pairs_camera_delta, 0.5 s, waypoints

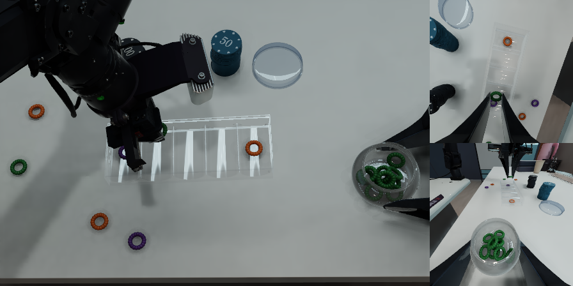R 205 37 706, -91 18 38, 1 -89 45, 74. L -70 -18 708, 37 39 84, 21 85 -49, 20. Camera 685, -7 -45 -89

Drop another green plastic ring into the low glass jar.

R: position x=+0 y=+0 z=+0 grip=-41 | L: position x=+203 y=+21 z=-47 rotation rx=+6.6 ry=+21.6 rz=-11.2 grip=-20
